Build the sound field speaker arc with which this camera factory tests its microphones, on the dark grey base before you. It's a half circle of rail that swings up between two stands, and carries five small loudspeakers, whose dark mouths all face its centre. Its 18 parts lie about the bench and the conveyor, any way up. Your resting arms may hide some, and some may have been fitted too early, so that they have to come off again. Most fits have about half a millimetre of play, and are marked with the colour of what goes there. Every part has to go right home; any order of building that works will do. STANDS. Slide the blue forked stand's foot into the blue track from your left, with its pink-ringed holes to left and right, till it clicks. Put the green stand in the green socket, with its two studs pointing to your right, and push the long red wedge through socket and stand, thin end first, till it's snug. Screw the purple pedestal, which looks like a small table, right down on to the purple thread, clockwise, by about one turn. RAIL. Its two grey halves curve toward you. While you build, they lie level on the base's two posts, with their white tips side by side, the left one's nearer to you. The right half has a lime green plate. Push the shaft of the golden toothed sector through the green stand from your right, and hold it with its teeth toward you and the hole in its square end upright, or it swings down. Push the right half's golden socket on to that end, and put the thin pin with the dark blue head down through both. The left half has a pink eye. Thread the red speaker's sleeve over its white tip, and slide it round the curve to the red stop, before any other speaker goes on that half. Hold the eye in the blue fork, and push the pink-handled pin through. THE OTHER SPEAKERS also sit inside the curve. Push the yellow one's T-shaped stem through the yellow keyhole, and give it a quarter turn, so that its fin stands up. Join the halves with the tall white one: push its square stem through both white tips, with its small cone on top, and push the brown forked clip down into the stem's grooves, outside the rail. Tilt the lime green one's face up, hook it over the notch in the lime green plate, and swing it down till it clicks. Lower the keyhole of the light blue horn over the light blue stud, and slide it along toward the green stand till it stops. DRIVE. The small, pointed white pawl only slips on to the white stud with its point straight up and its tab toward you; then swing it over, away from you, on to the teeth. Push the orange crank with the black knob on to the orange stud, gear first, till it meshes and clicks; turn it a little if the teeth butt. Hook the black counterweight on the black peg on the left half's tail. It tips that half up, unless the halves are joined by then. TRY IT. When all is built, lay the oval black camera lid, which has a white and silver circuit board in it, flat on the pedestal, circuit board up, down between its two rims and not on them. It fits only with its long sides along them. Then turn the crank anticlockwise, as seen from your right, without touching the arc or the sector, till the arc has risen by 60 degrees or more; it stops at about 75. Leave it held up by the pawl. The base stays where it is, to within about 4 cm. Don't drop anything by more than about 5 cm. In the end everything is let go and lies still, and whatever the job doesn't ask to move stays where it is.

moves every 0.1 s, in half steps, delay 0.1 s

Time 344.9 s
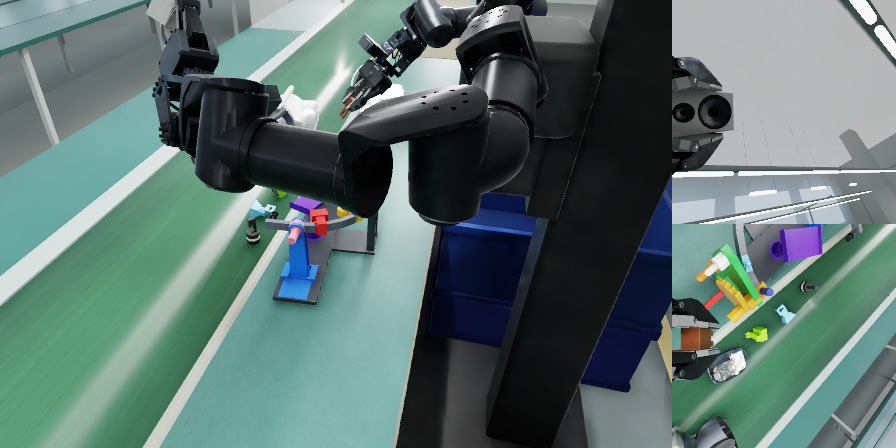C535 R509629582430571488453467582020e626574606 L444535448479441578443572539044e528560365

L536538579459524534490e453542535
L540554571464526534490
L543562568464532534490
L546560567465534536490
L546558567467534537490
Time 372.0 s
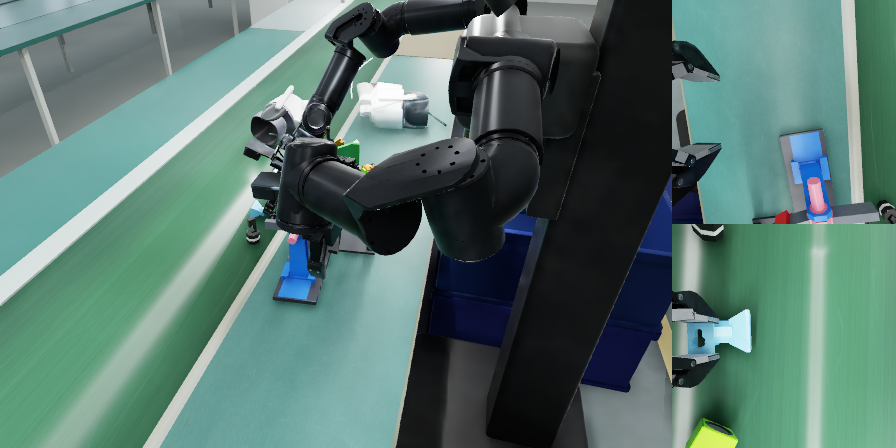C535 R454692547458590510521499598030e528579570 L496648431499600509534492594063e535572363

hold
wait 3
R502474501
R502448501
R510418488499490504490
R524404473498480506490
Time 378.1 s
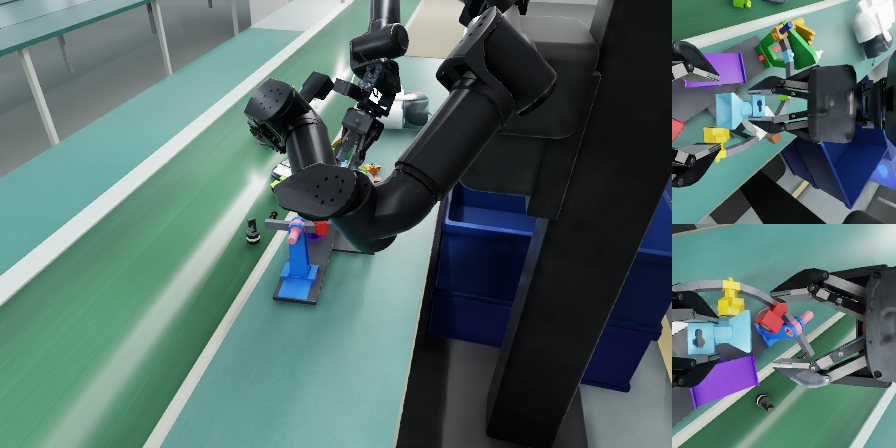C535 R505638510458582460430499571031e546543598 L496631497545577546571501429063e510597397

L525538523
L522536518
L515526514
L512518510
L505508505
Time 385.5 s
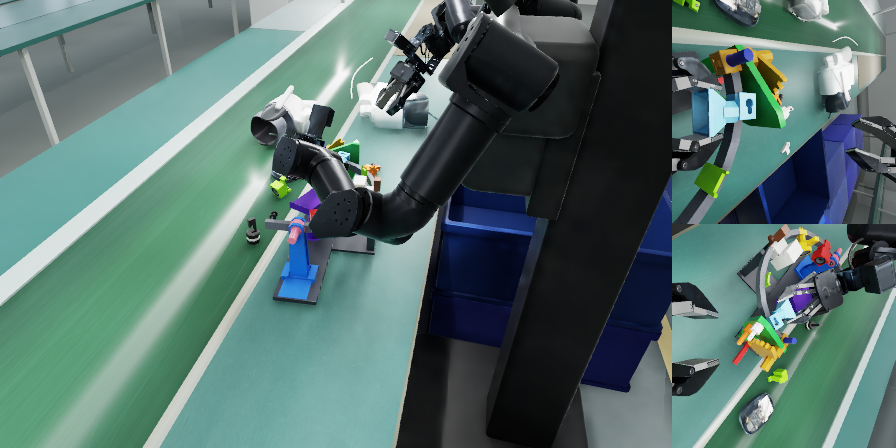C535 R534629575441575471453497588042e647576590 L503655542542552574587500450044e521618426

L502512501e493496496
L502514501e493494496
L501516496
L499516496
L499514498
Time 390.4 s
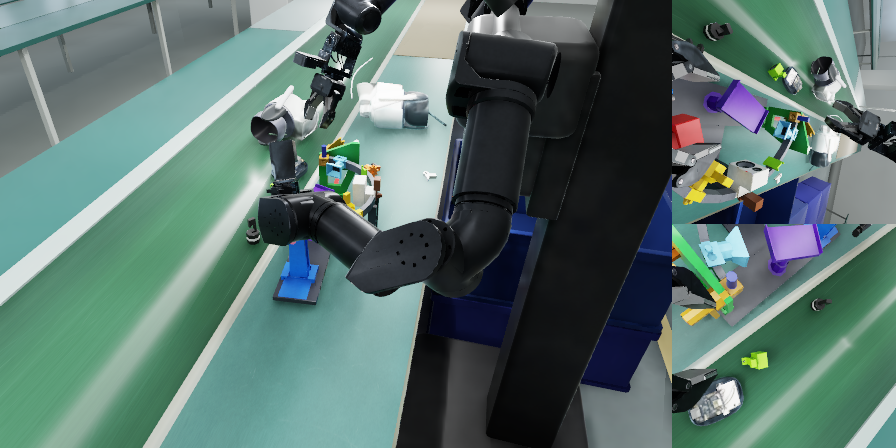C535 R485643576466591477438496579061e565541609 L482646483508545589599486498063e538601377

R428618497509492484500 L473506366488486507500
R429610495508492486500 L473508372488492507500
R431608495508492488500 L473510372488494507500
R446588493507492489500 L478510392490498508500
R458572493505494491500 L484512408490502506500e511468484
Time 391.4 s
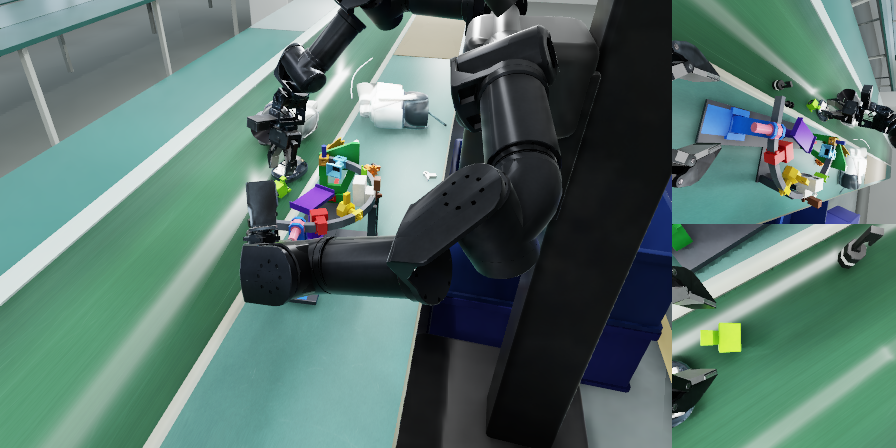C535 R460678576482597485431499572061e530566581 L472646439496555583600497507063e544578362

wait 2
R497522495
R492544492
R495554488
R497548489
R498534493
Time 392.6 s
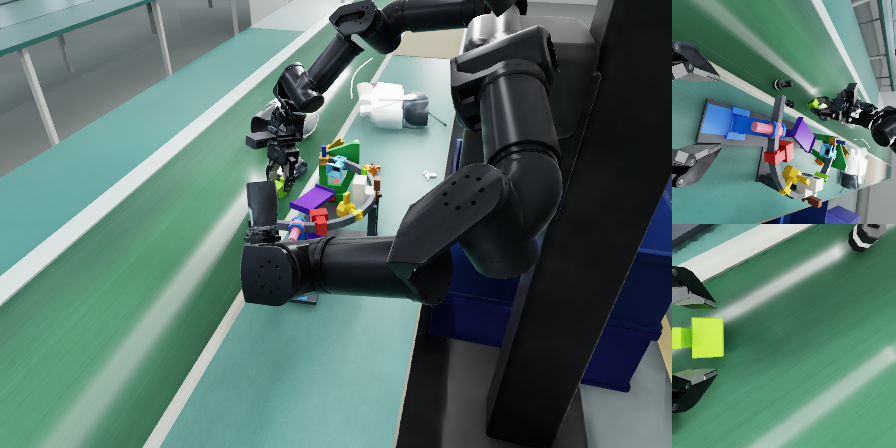C535 R458690574482597485431499572061e529578573 L472647439496555583600497507063e544578362

hold
hold
R501500498500500500464
R500500500500500500464
R500500500500500500474
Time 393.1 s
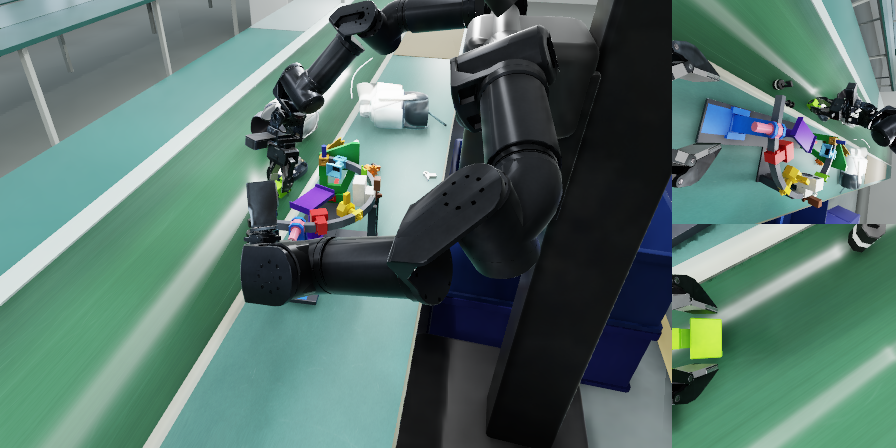C535 R458690574482597485431499572044e529578573 L472647439496555583600497507063e544578362

R500500500500500500489
R500500500500500500489
R500500500500500500489
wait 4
R500472500
R500446500
R501416498496504505490
R508404492493506511490
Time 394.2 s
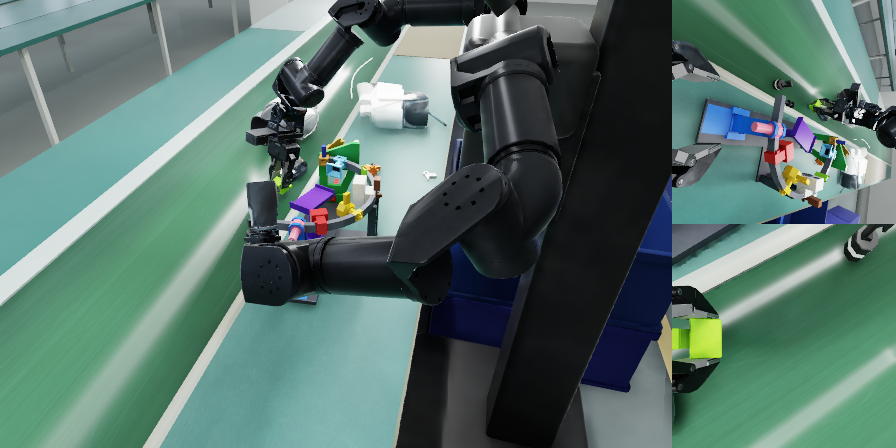C535 R459684573483597484431499572038e530571577 L472647439496555583600497507063e544578362

R521386483490508512490
R524370480489510516490
R523360475489510518490
R527360476489510518490
R530362473487510517490e589440568
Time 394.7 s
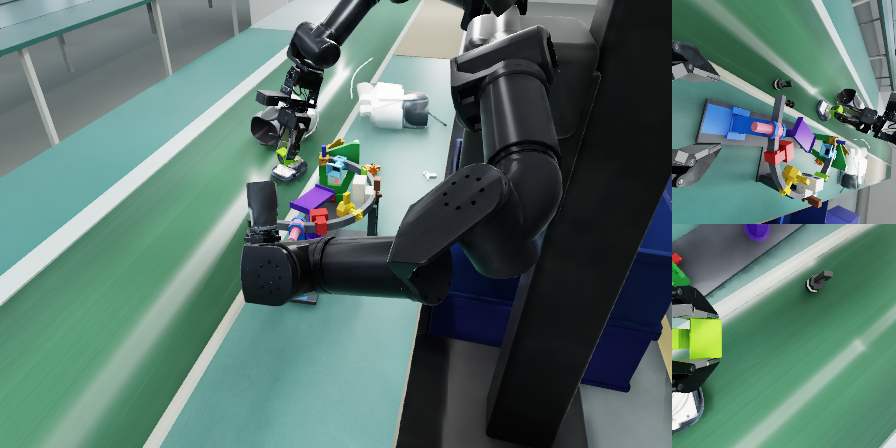C535 R466657568470593479437497578038e541550595 L472647439496555583600497507063e544578362

R533364472486510519490e595456562
R552390456486512519490
R570414442486512519490
R592454428487510517490
R601478420487508517490
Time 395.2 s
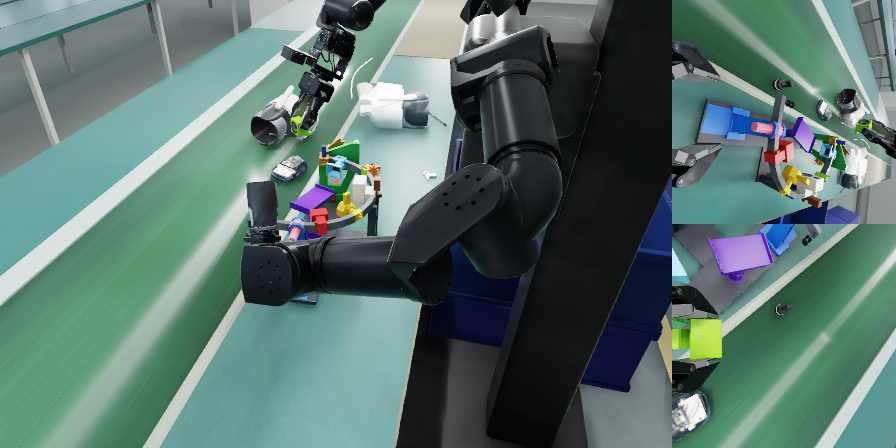C535 R479632557454585475446496584038e563542609 L472647439496555583600497507063e544578362

R611506414486508515490
R612524417486510513490
R605556429485510510490
R592578436485508508490
R580586451489508503490
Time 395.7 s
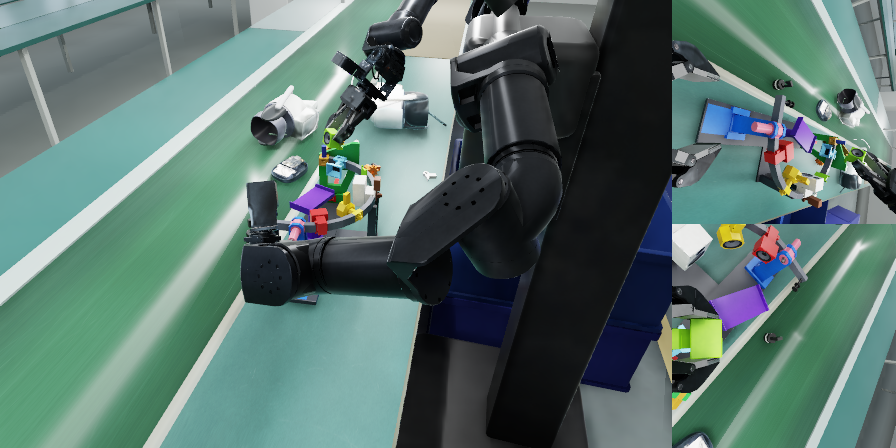C535 R500635539437572471454495589038e577552615 L472647439496555583600497507063e544578362

R570580457491506502490
R550560468493504502490
R542550476494502498490
R524528490
R514514495
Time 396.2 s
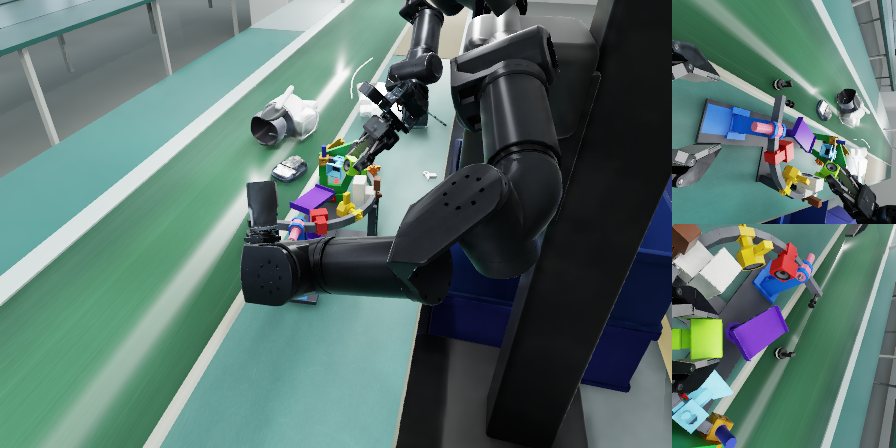C535 R512649531433568470458499591038e575563614 L472647439496555583600497507063e544578362

R502502499
hold
hold
R502504501
R503508503
R503510503
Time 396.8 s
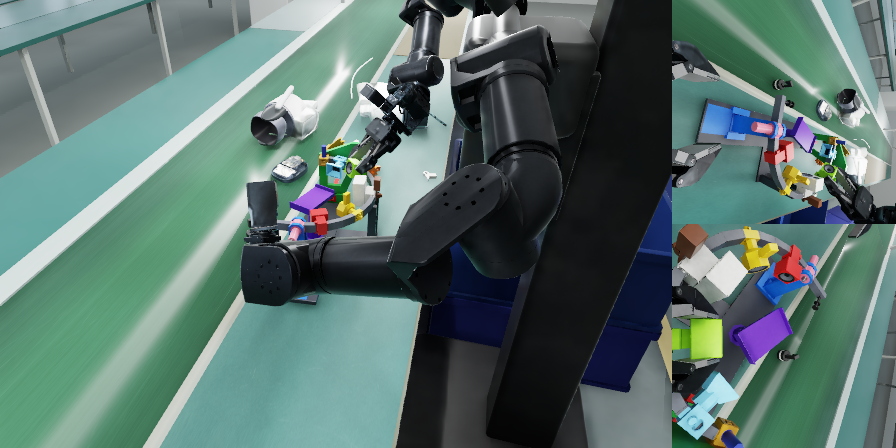C535 R513650531433568470458499591038e575564614 L472647439496555583600497507063e544578362

R504512501
R502510499
R502510499
R500508500
R500508500
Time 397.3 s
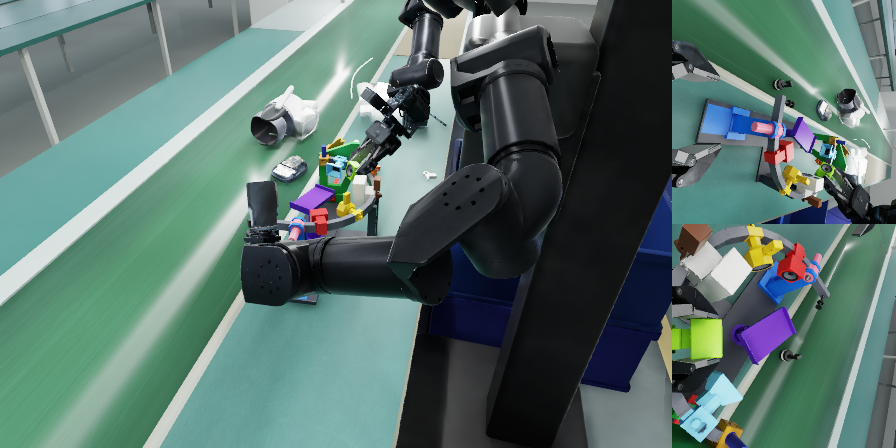C535 R513652531433568470458500591038e574565613 L472647439496555583600497507063e544578362

R499508498
R499510498
R498510499
R498510499
R499508498
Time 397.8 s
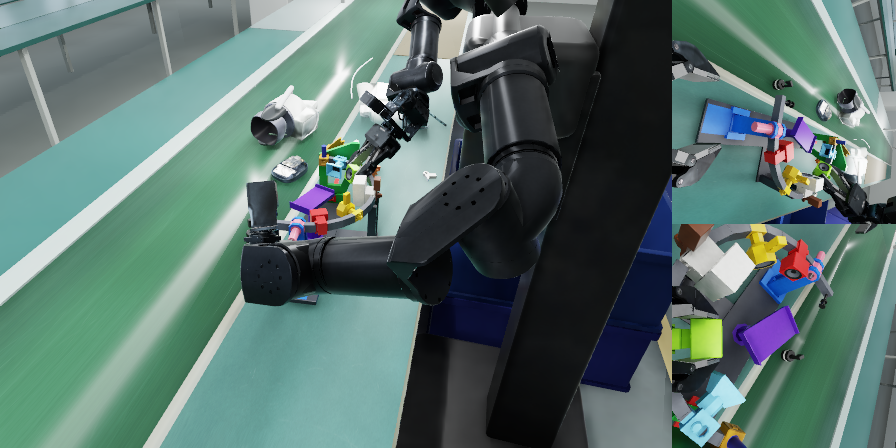C535 R512654531433568470458500591038e573566613 L472647439496555583600497507063e544578362

R499506498
hold
hold
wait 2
R502502501502500494490
R502506501505500489490
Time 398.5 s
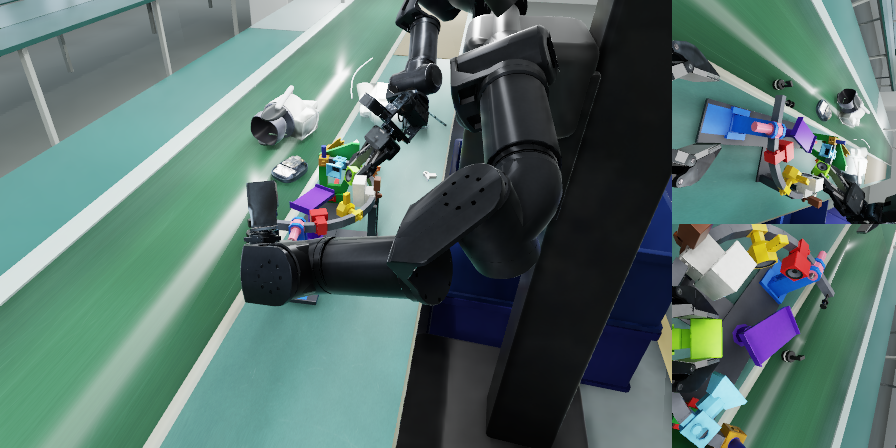C535 R512655531434569470459500591038e572566612 L472647439496555583600497507063e544578362

R502504501507500489490
R502504501507500489490
R504506501506500487490
R506508502506498487490
R506508502506498487490
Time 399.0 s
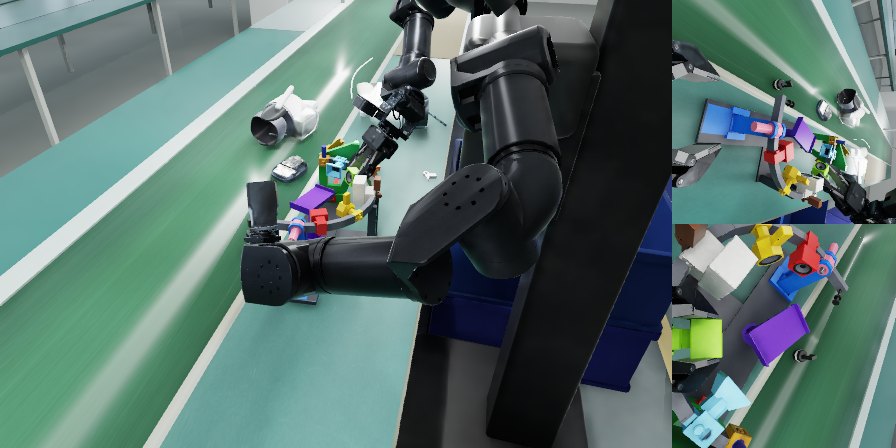C535 R513656531441576474459500591038e568564611 L472647439496555583600497507063e544578362

R506508502506498487490
R508508502508498486490
R508510502508498486490
R508508502506498487490
R506508502506500487490
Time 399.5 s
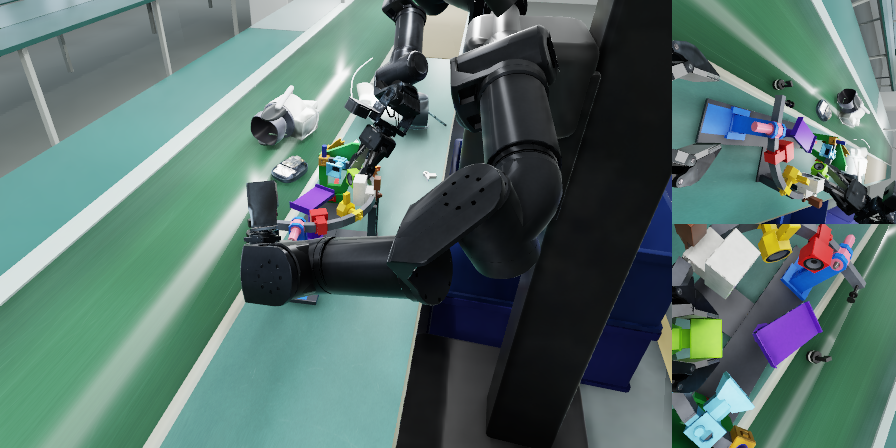C535 R513657531449583477459500591038e563561610 L472647439496555583600497507063e544578362

R508508502506500485490
R508508502506498485490
R510508503505498491490
R510510503504498495490
R506504502500500500490
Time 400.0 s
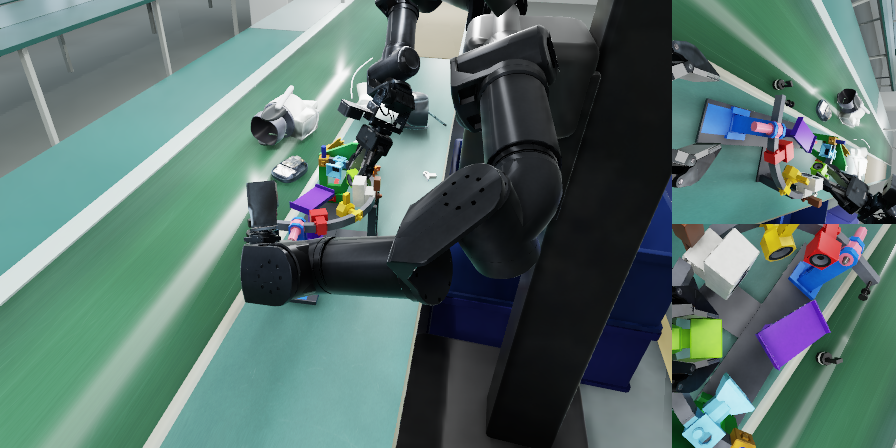C535 R513657531456588480459500591038e559559608 L472647439496555583600497507063e544578362

R501500502498500506490
hold
hold
hold
hold
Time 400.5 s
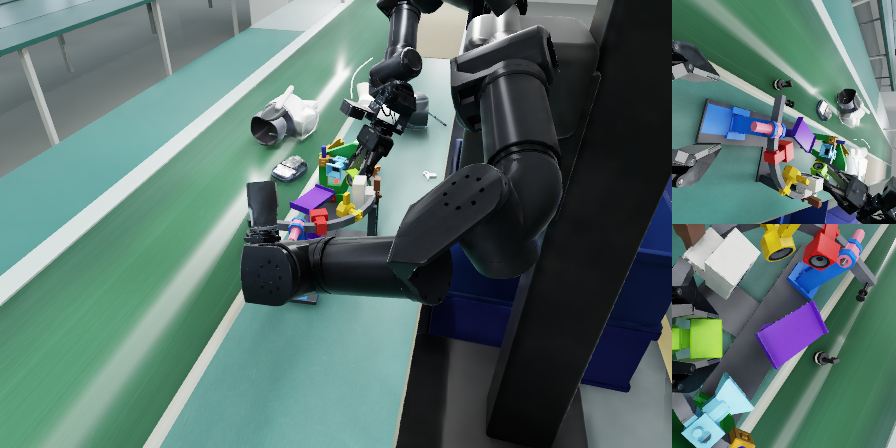C535 R513657531454586479458499591038e560560608 L472647439496555583600497507063e544578362

R502500501500500500514
R502500501500500500511
R502500501500500500508
hold
hold
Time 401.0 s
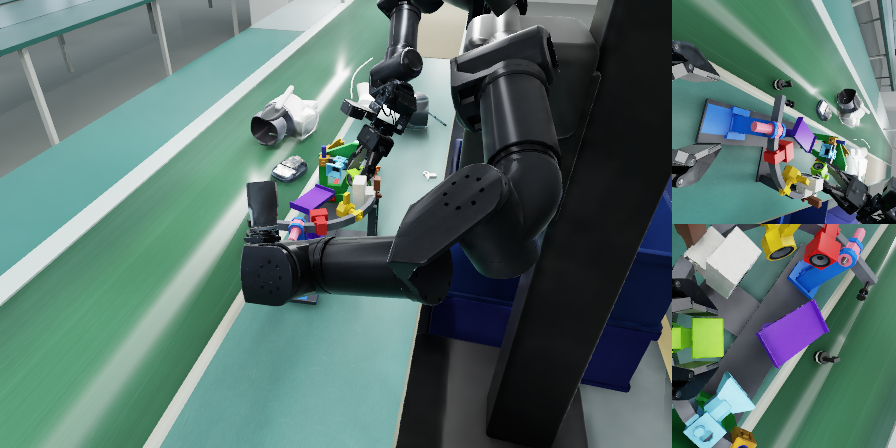C535 R513657531454586480459499591047e561559609 L472647439496555583600497507063e544578362

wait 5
R511478505
R524454511
R523446513
R518452511
R488464505
R461474498500498500500
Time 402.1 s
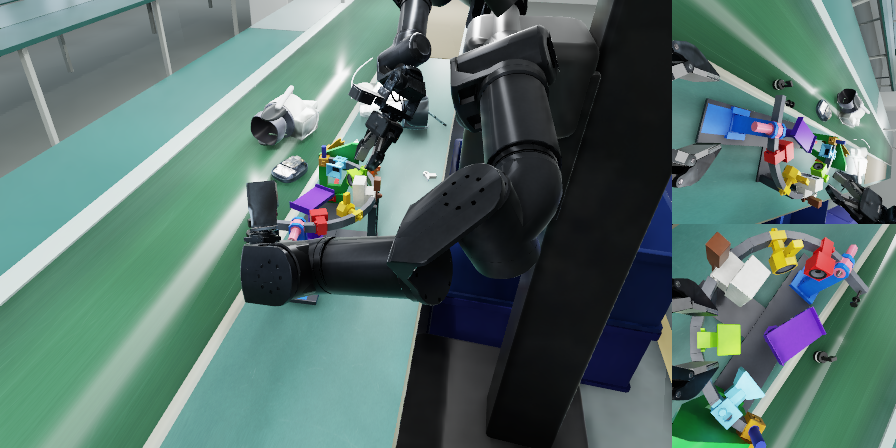C535 R519648533455587479459500591047e566555611 L472647439496555583600497507063e544578362

R418484488499492502500
R391490480501490502500
R371494477503490503500
R367494472501490502500
R364494473501490504500
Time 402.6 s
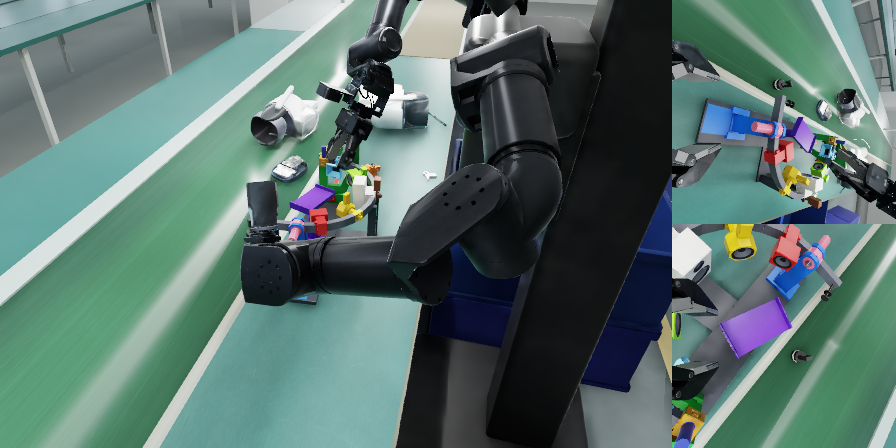C535 R497646529457587476453501588047e553550604 L472647439496555583600497507063e544578362

R364496473501490504500
R373518473501490502500
R377536472502490501500
R403568475502492499500
R418586480502492501500
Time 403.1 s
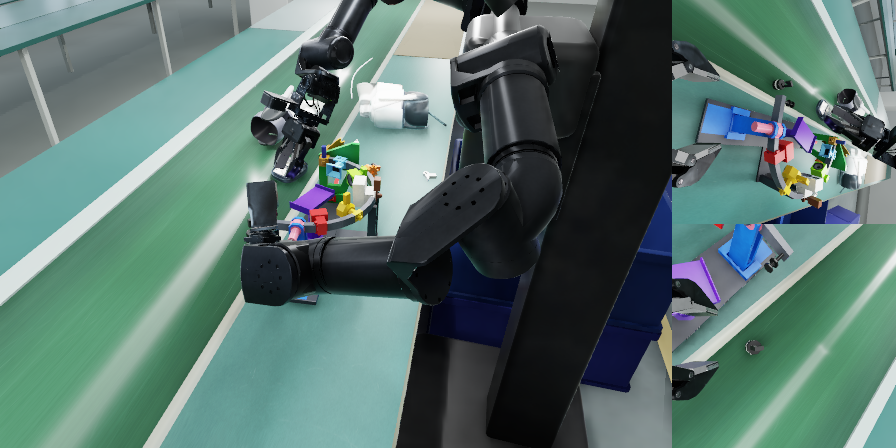C535 R466650523458586473445500584047e534551587 L472647439496555583600497507063e544578362

R445588483501492498500
R456578488
R465556490500496500500
R475542491
R487522494
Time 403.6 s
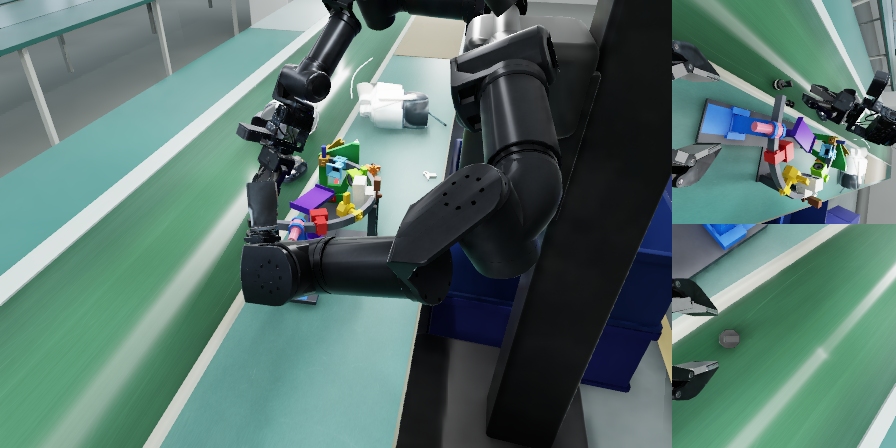C535 R452667520459586471441499581047e526563574 L472647439496555583600497507063e544578362

R495508495e501516498
Re503510503
hold
hold
hold
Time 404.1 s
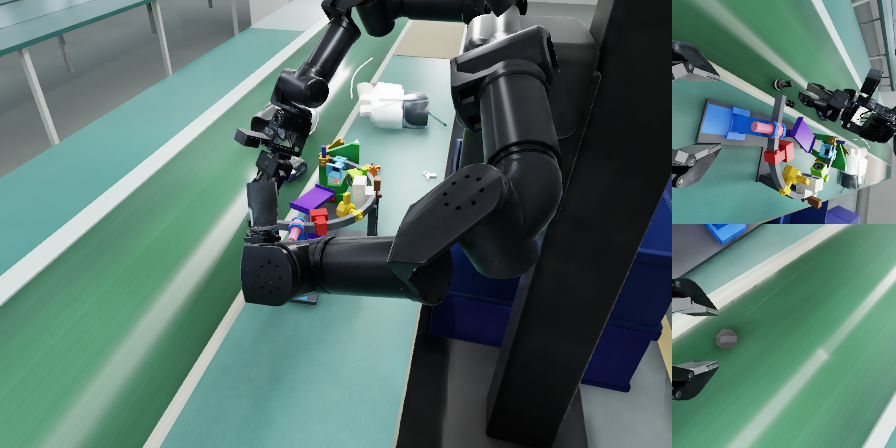C535 R452669520459587471441499580047e525566573 L472647439496555583600497507063e544578362

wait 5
R501498504498494499485
R502494507498488501485
R499496510499494502490
R500498506
hold
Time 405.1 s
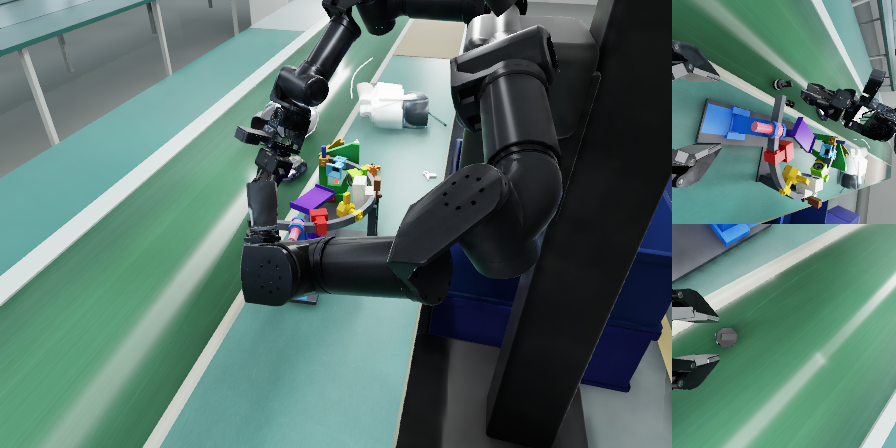C535 R451669520460586468437500578033e526566573 L472647439496555583600497507063e544578362

hold
R493520494
R483540485500504500500
R487548480
R491544479
R491532487
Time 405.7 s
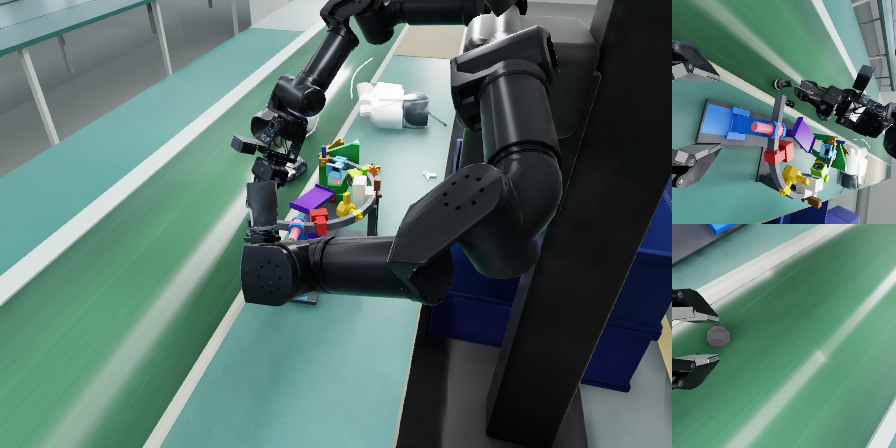C535 R448675518459586469439500579033e525570568 L472647439496555583600497507063e544578362

R494524490
R496516493e505528491
R498512493e505526495
R500508494
R502504499
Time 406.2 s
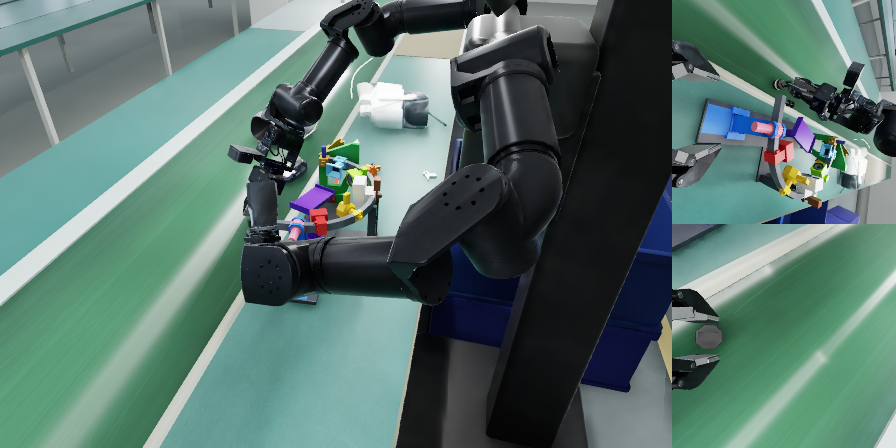C535 R447679517460586469439500579033e525576565 L472647439496555583600497507063e544578362

hold
hold
hold
R500500500500500500466
R500502500500500500466
R500502500500500500478
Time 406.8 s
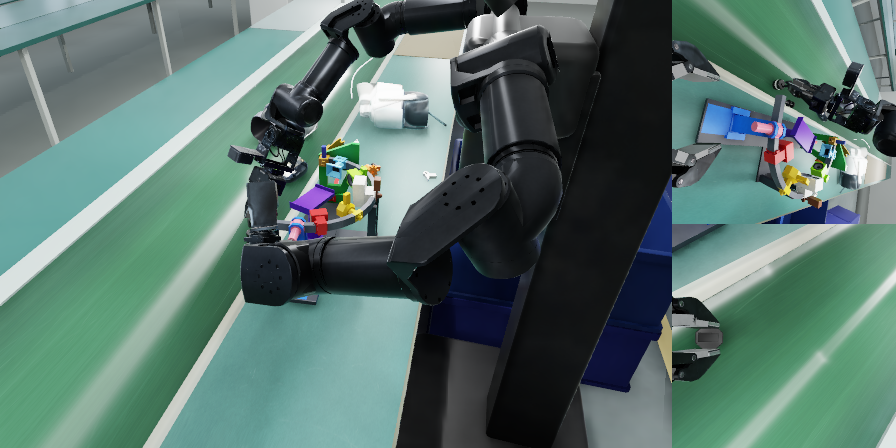C535 R447679517460586469439500579015e525576565 L472647439496555583600497507063e544578362

R500500500500500500491
R500500500500500500491
R500500500500500500491
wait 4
R500476500
R500450500
R500436484499514502491
R503440468499528502491
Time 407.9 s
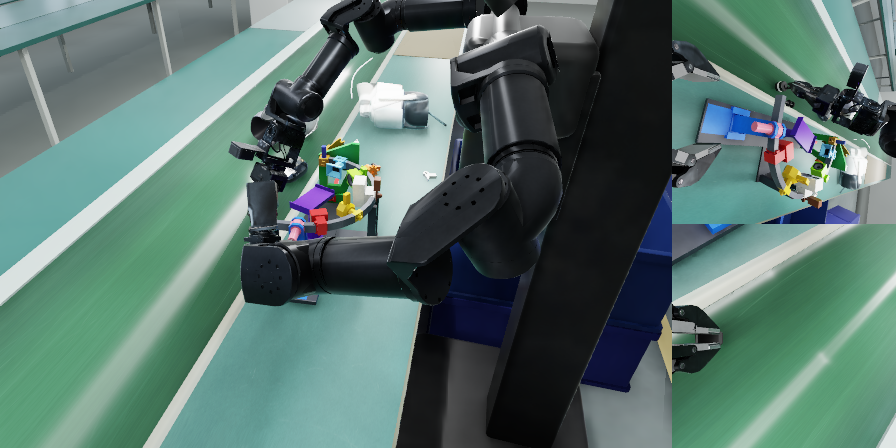C535 R448675517460587470441500580009e525574567 L472647439496555583600497507063e544578362

R519450445498536499491
R523450440499542502491e507518506
R527450433498546501491e508530500
R532454428494548498491
R532454428496546499491
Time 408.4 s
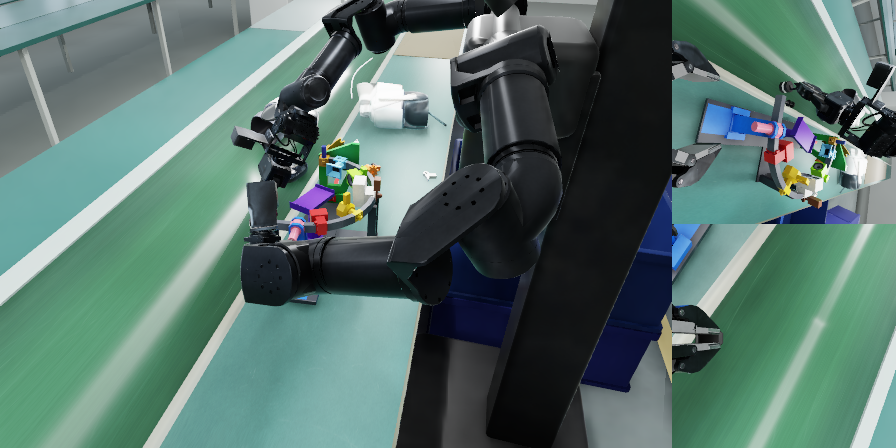C535 R452663506451586490475497597009e526575568 L472647439496555583600497507063e544578362

R530452427496546501491
R526460435496538501491
R524468442496532499491
R518476457498524499491
R514480464498516499491
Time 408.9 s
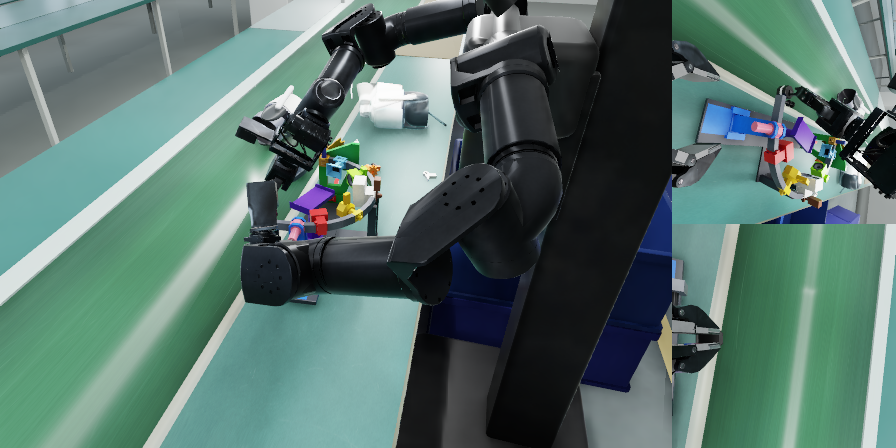C535 R458653494450586508512498599009e525581561 L472647439496555583600497507063e544578362

R508488479498508499491
R501492488
R499496496
R499496498
R499496498
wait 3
R503498497
R507496496500498500491
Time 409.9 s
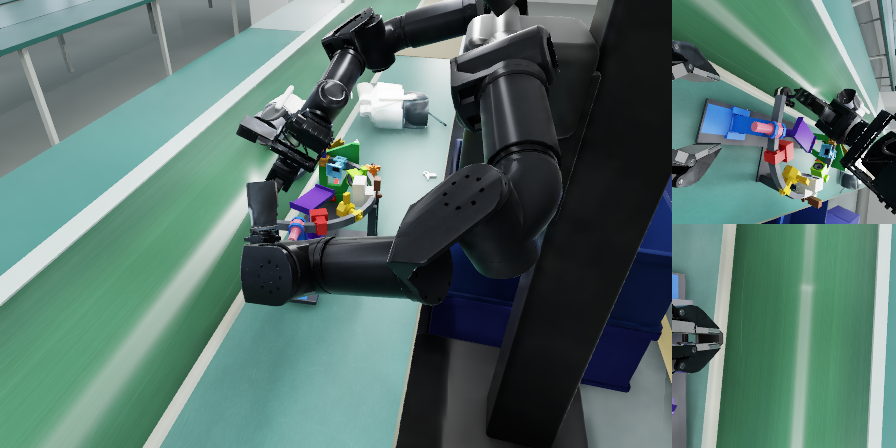C535 R460651490451586510517499598009e525582559 L472647439496555583600497507063e544578362

R509498496
R508500500
R505500504
R505502504
R508502502
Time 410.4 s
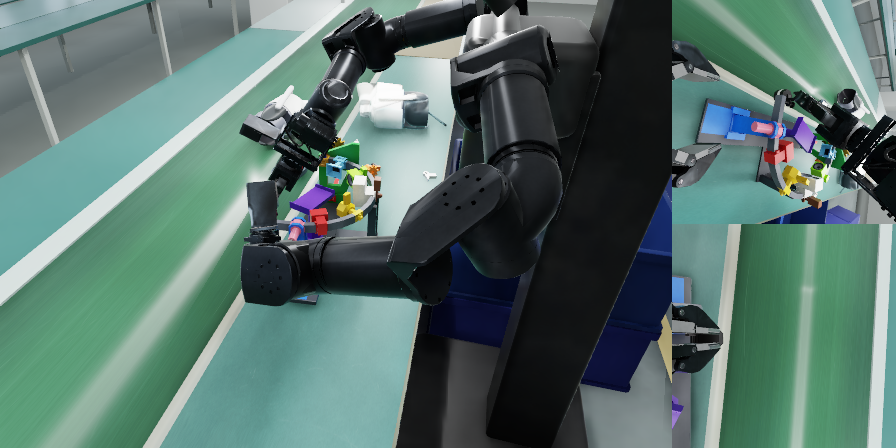C535 R462650489450586509516499599009e525582559 L472647439496555583600497507063e544578362

R510504503e498490501
R514506502e497490503
R500500500500500500491
R500500500
hold
